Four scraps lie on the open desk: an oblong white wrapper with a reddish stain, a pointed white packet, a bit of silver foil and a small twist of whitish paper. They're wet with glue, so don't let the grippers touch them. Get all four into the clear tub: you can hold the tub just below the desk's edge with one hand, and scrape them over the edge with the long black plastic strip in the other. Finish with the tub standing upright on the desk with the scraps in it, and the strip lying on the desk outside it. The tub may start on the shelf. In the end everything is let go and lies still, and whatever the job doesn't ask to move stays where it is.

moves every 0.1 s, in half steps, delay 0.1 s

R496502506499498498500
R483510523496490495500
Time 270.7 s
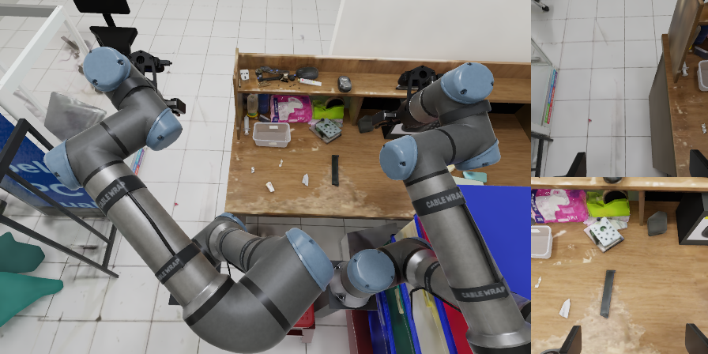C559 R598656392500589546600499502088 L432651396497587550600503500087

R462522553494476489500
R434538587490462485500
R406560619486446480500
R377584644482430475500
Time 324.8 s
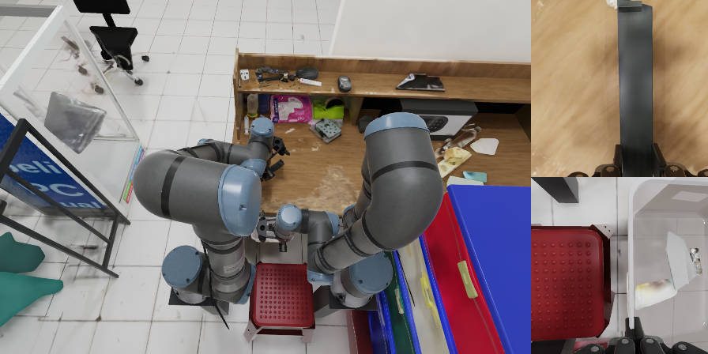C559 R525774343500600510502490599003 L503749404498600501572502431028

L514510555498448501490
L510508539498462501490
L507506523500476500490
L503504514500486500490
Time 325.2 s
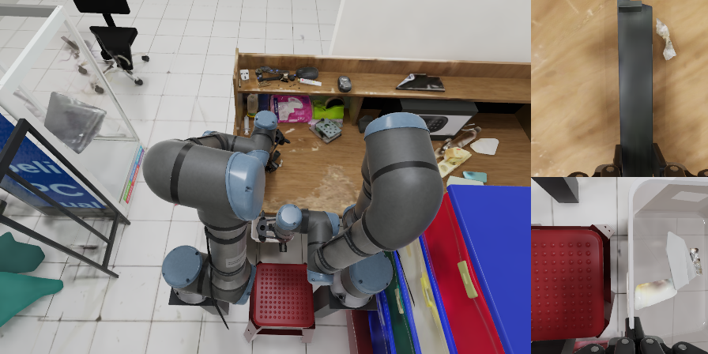C559 R525774343500600510502490599003 L504750410498600501585502447028

L502504506500494500490
hold
hold
hold
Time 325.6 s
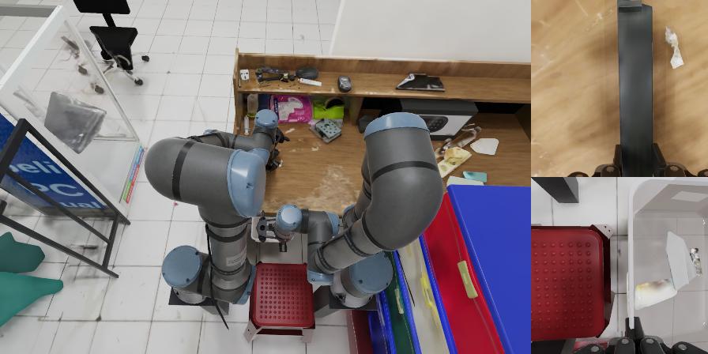C559 R525774343500600510502490599003 L505750411498600501586503450028

hold
L502512499
L502524499
L500534500
L499540498
L500536496
L500528496
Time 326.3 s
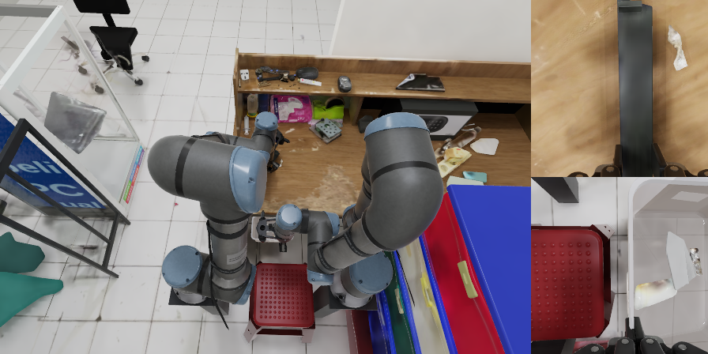C559 R525774343500600510502490599003 L505754411498600501586503450028

L504520494
L508514493
L516508492498512501490
L522506490496526501490
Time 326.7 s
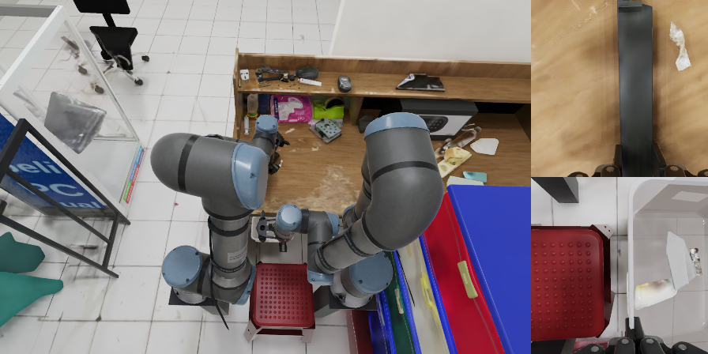C559 R525774343500600510502490599003 L506756411498600501586503449028

L520504497496542501490
L514502503497552503490
L510500509499560503490
L507500512499564503490
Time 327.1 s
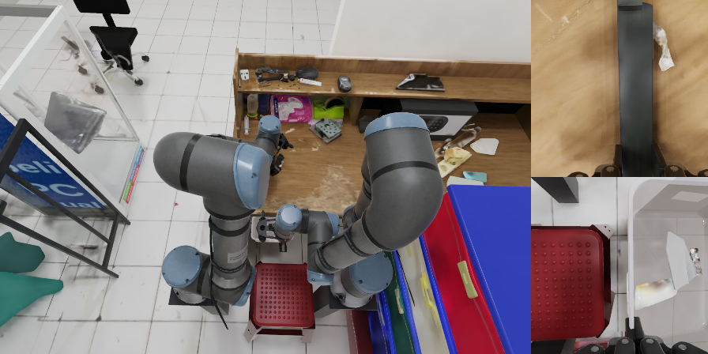C559 R525774343500600510502490599003 L508757411497600500576503435028

L505500513499566503490
L506500515498568501490
L506500515498568501490
L506500515499568503490
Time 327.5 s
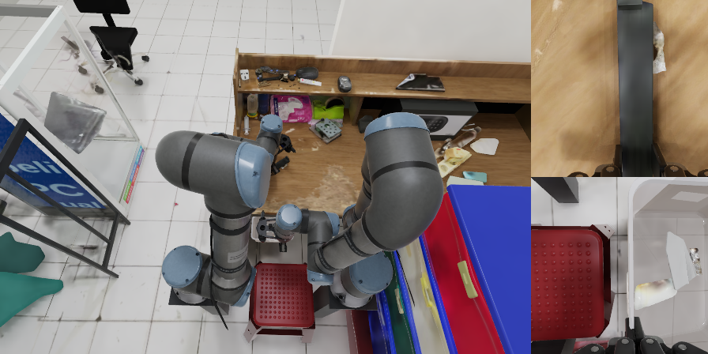C559 R525774343500600510502490599003 L508757413496600501556503417028

L507500514499568503490
L509500514499568503490
L509500514499568503490
L511500513499568503490
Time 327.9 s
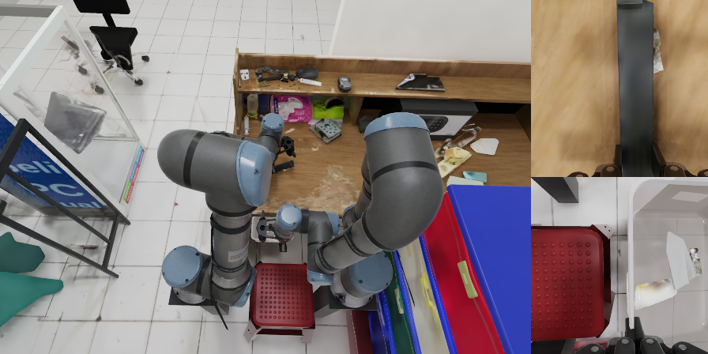C559 R525774343500600510502490599003 L509757414496600502530503405028

L511500513499568503490
L513500512499570503490
L514500510499570503490
L514500510499570503490
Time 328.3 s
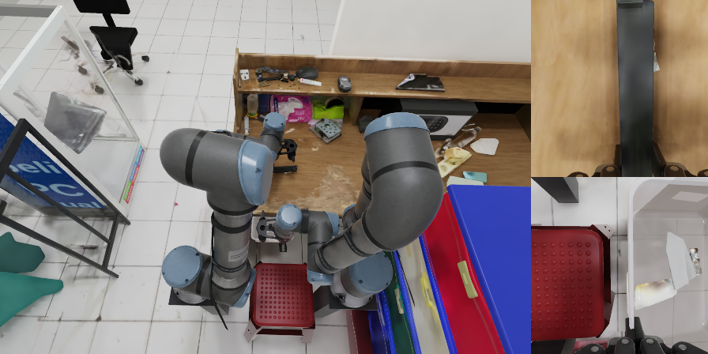C559 R525774343500600510502490599003 L511757416495600502502503400028

L515500505501568502490
L513500501501566502490
L507500489501550504490
L497500475501534504490
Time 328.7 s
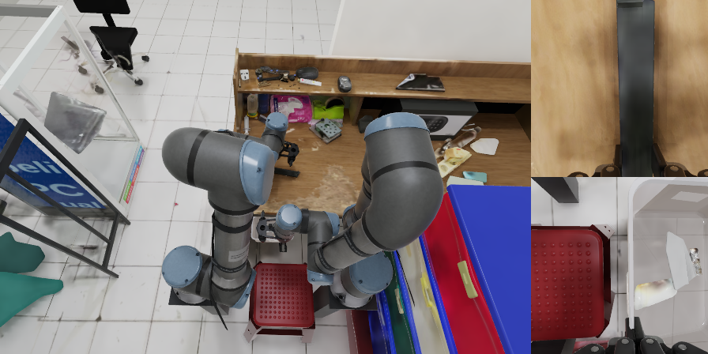C559 R525774343500600510502490599003 L513757417495600504474503403028

L490502463501518504490
L486500456501510504490
L485498454
L482498453
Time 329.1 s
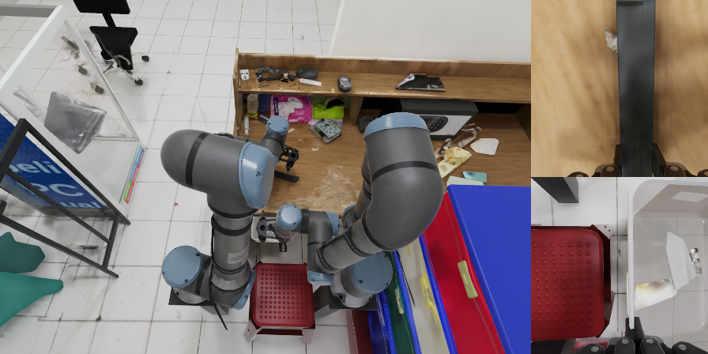C559 R525774343500600510502490599003 L511757413494600505467503406028

L482498453
L483498455
L483498455501500502490
L483498455
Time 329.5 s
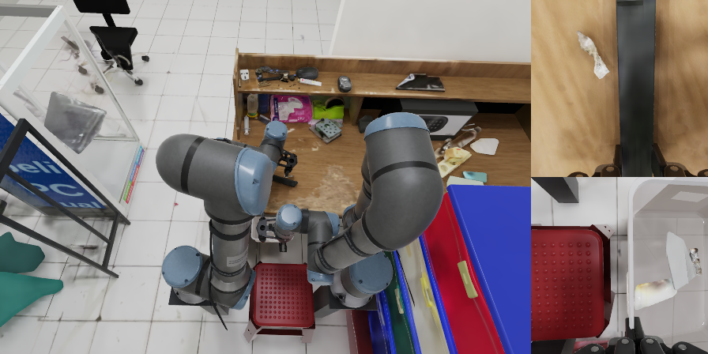C559 R525774343500600510502490599003 L510757407493600505466503406028

L482498453
L484498451
L484498451
L484498451
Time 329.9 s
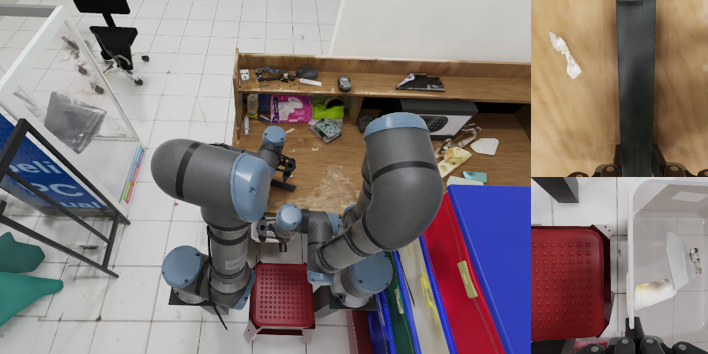C559 R525774343500600510502490599003 L508757402493600505467503406028

L482498451
L483498455
L483498455
L483498455501500502490
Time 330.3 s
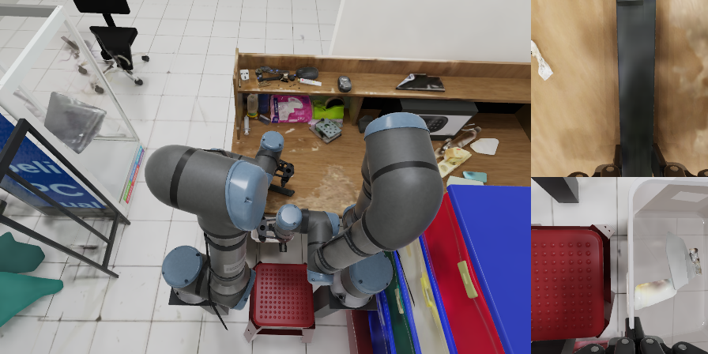C559 R525774343500600510502490599003 L506757396493600505467503406028

L482500453
L482500453
L482500451
L482498451
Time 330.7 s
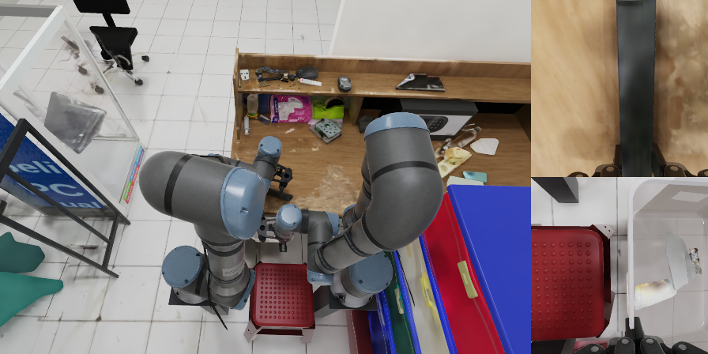C559 R525774343500600510502490599003 L504757391492600505467502406028

L482498451
L483498455
L483498455
L483500455
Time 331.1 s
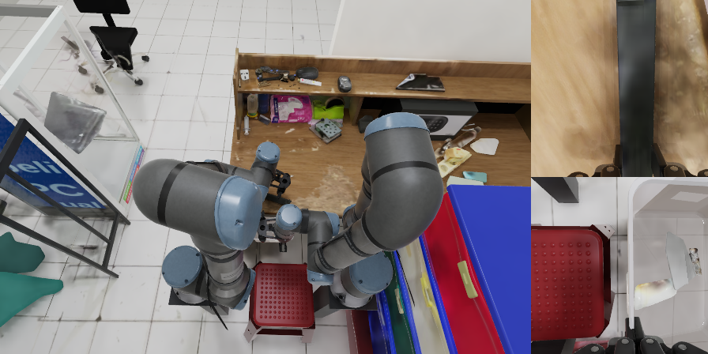C559 R525774343500600510502490599003 L502757385492600505467502406027

L482500453
L482500453
L483500455
L484500457
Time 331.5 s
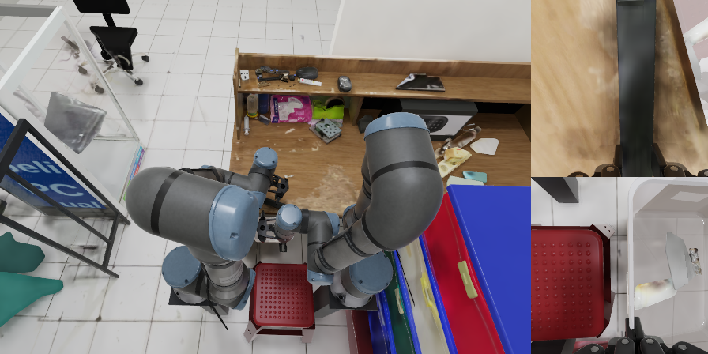C559 R525774343500600510502490599003 L500757380492600506467503406027

L485498461
L487498464
L488498468
L489500470
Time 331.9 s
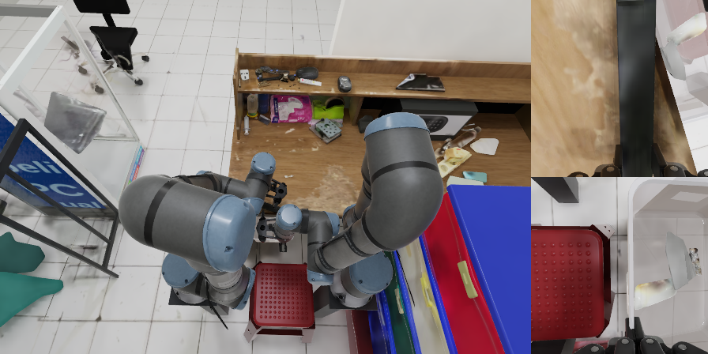C559 R525774343500600510502490599003 L498757375492600506467503406027

L492500478
L494500485
L496472491
L498446494
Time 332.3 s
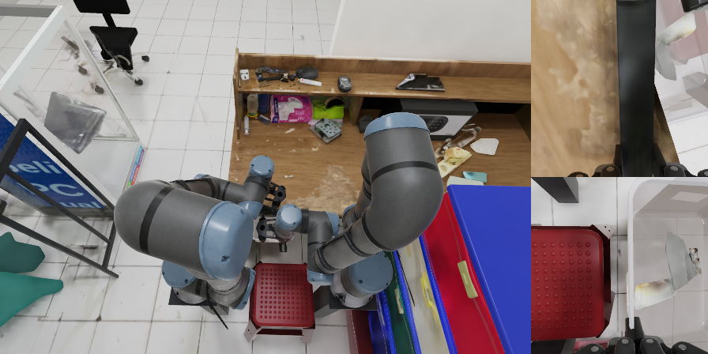C559 R525774343500600510502490599003 L497757373492600506467503406027

L499448496
L500458500
L500474500
L500486500
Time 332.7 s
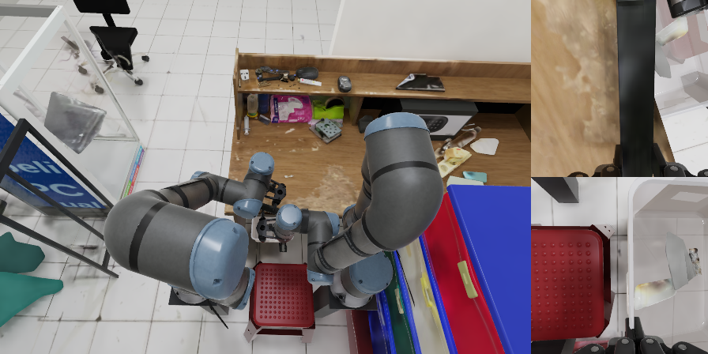C559 R525774343500600510502490599003 L497751373492600505467502406027

L500492500
L500496500
hold
hold
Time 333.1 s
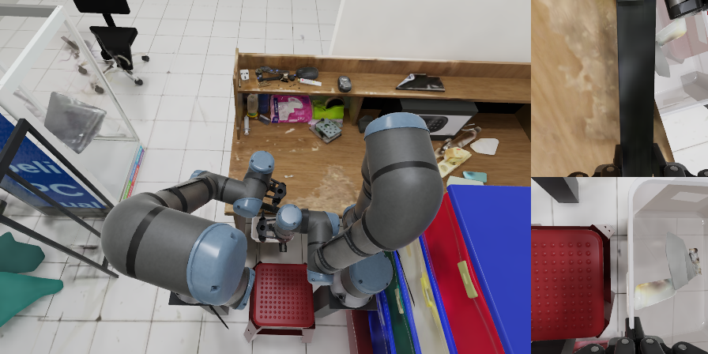C559 R525774343500600510502490599003 L497750373492600506467503406027

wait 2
L503498514501498502490
L511492552501492502490
L523486607501484504490
L536484664500476504490
L547488711500468504490
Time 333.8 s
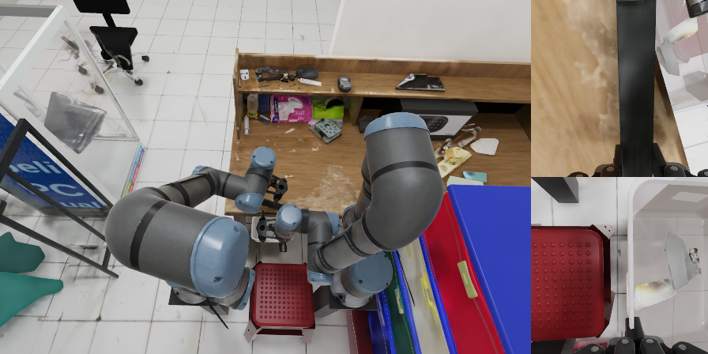C559 R525774343500600510502490599003 L499749380491599506470503405027

L554496740500464504490
L552510743500462504490
L545518722500466504490
L535522675501472504490
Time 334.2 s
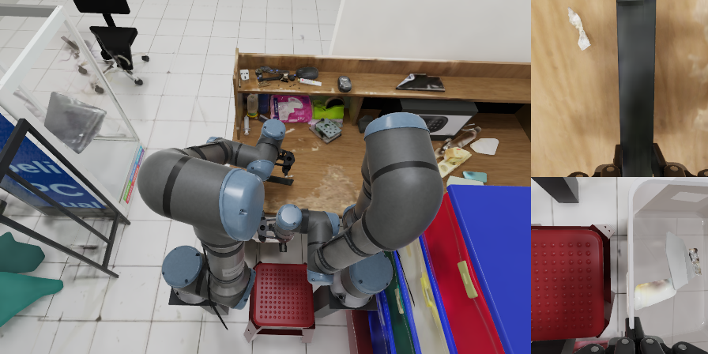C559 R525774343500600510502490599003 L505748409488599504484502401027

L523520618501482502490
L513514568501490502490
L506510534
L502506516
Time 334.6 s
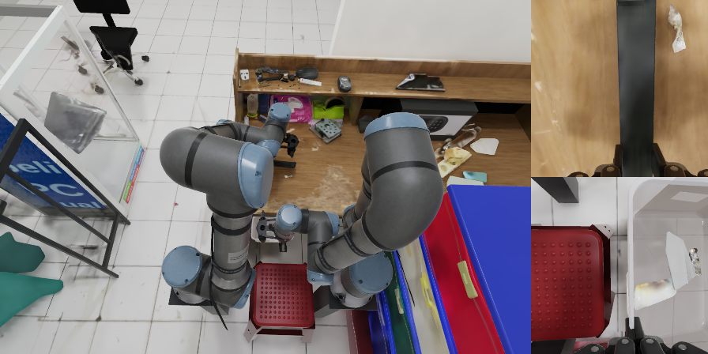C559 R525774343500600510502490599003 L508750422487599504491503400027

L500504506
L499504503
hold
hold
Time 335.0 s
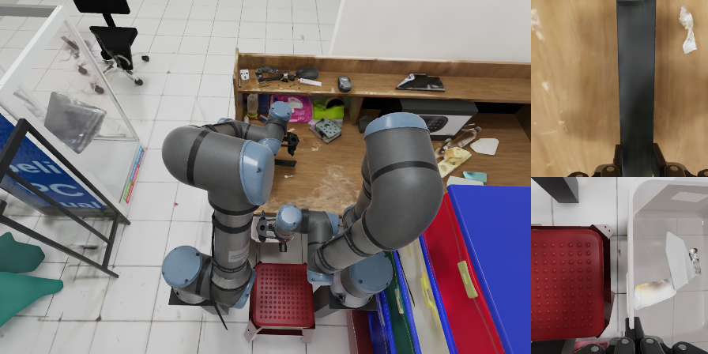C559 R525774343500600510502490599003 L508750423487599504492503400027

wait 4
L501512497500502500490
L501524497500506500490
L502534495500510500490
L502540495500512500490
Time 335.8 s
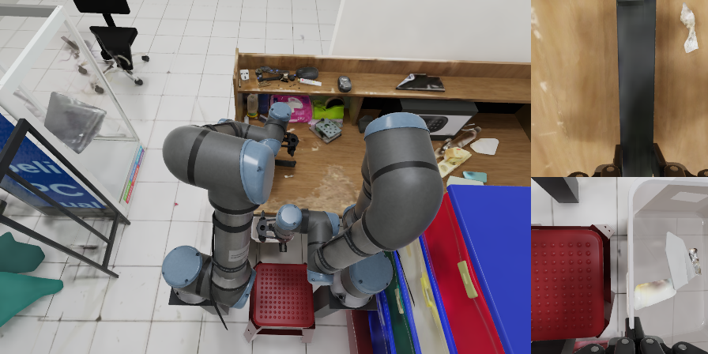C559 R525774343500600510502490599003 L508752423487599504491503400027

L502534493500510500490
L502528493500508500490
L501520491
L500514489
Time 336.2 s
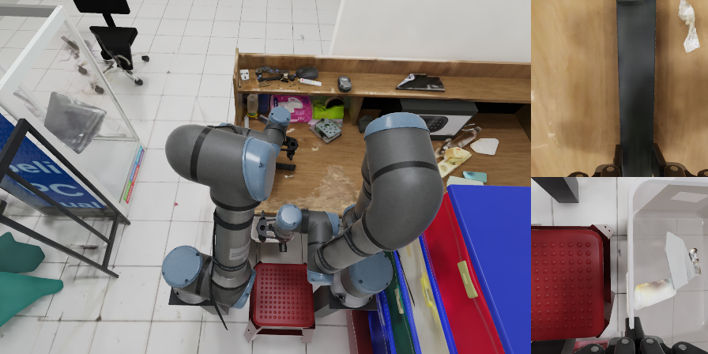C559 R525774343500600510502490599003 L508756422487599504487503401027

L500508478501506502490
L499506468499510503490
L500504460500516504490
L500500460501516504490
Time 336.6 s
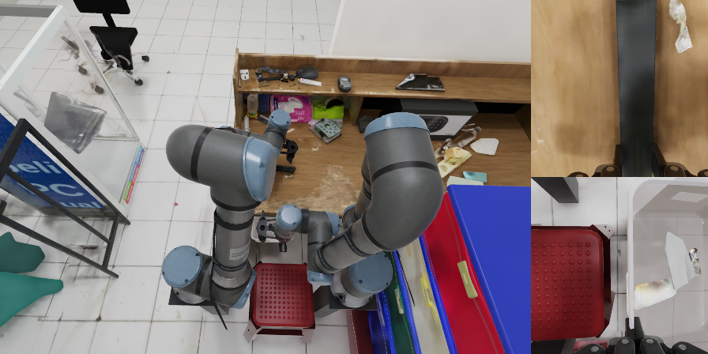C559 R525774343500600510502490599003 L508757420486599504484502401027

L503498467501530504490
L505498474501542502490
L502498471501546504490
L498498467501546504490
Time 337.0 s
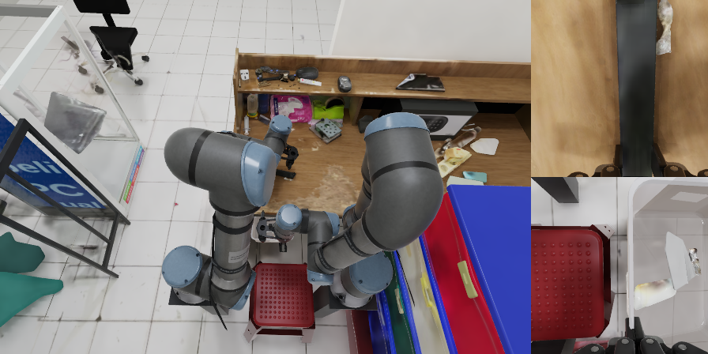C559 R525774343500600510502490599003 L508757416486599507472502404027

L494498466501540504490
L490498461501528504490
L485498461501518502490
L482498458501510502490
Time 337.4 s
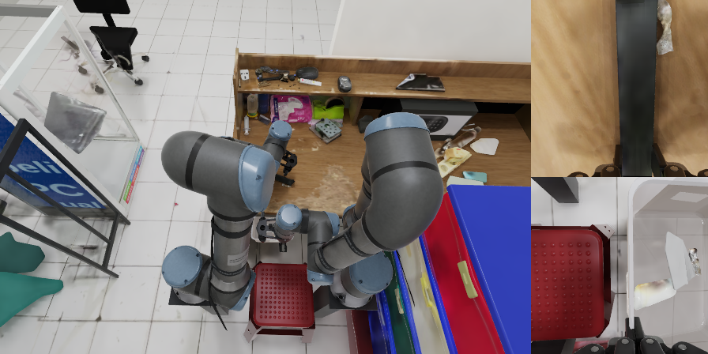C559 R525774343500600510502490599003 L507757412485598509458502409028

L481498456501506502490
L479498456
L479496456503502503490
L477498455
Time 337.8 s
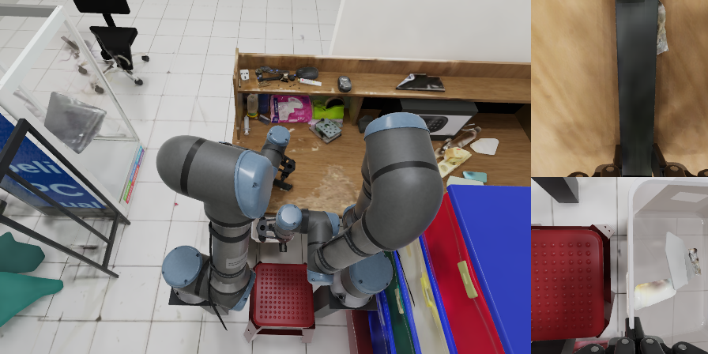C559 R525774343500600510502490599003 L505757406485598510456502410028

L478498457
L479498456
L479498456
L477498455501500504490
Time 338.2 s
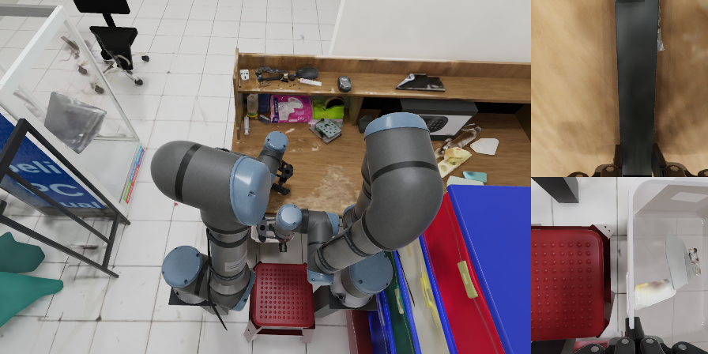C559 R525774343500600510502490599003 L502757401484598511455502411028

L477498455
L477498455
L479498455
L479498456
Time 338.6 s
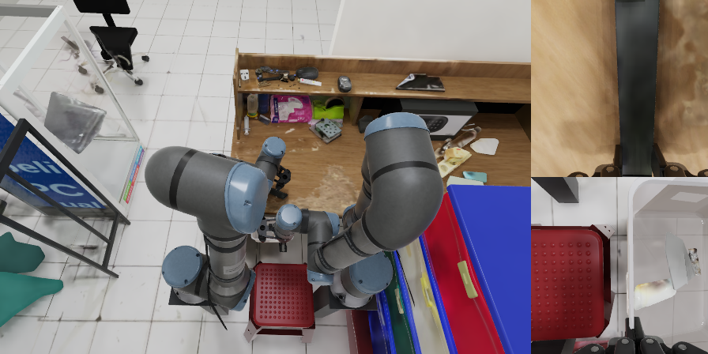C559 R525774343500600510502490599003 L499757396483598511455502411028

L480498458501500502490
L478498459501490502490
L476498458501482502490
L476498458501474502490
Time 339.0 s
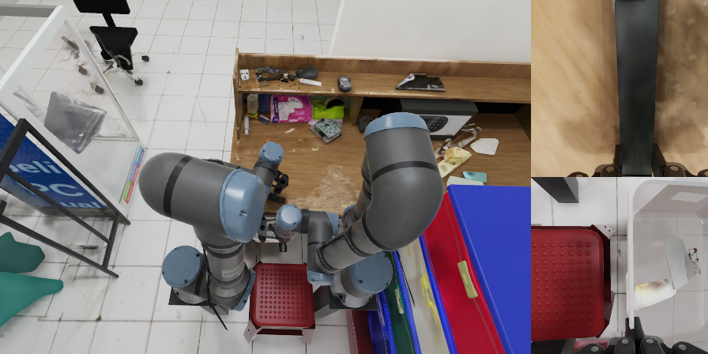C559 R525774343500600510502490599003 L497757391482598511457502410028

L476498458501470502490
L478498457501468502490
L479500455501466502490
L479500455500466500490
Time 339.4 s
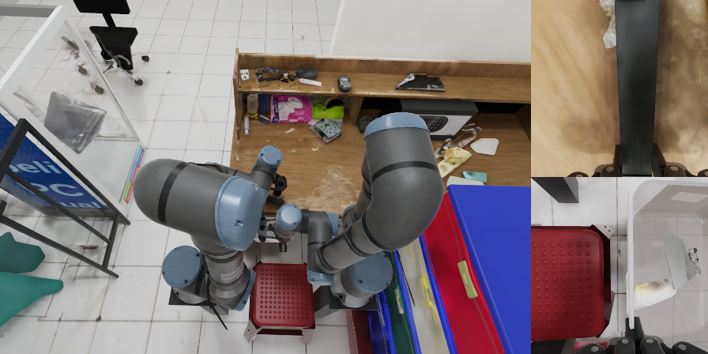C559 R525774343500600510502490599003 L494757386480598509469502405028

L481500454500466500490
L483498455500474500490
L487498454500480500490
L489498453500488500490
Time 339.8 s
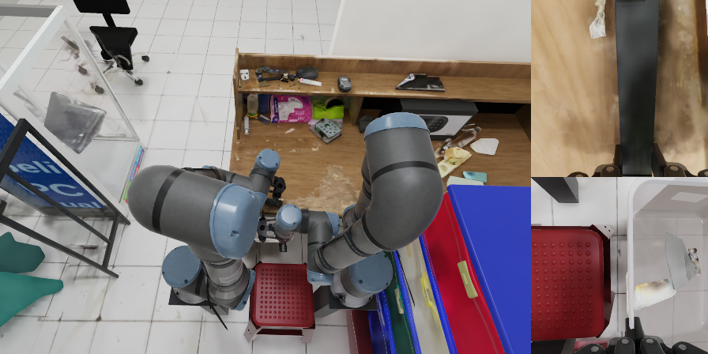C559 R525774343500600510502490599003 L492757380479598506481502402028

L491498454500492500490
L494500455
L495500457
L494500462500496500490
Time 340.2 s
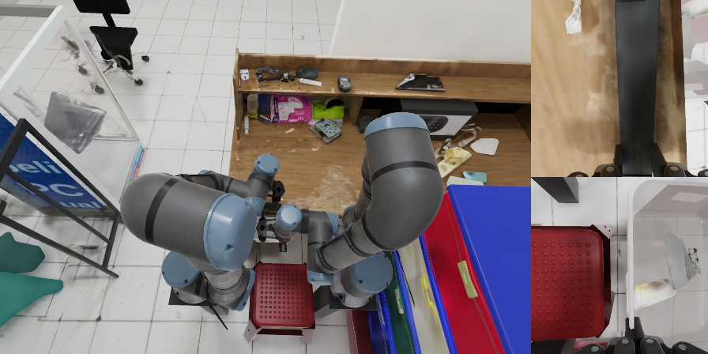C559 R525774343500600510502490599003 L491757375479598505485502401028

L496500465
L494498468
L497498475
L498498484
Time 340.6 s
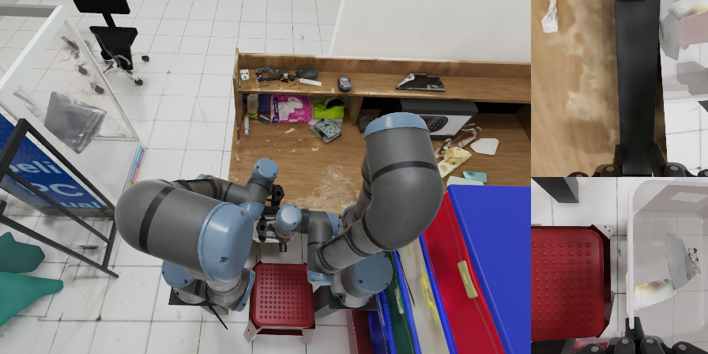C559 R525774343500600510502490599003 L490757371478598505486502401028

L500498489
L500472494
L501446497
L501448497
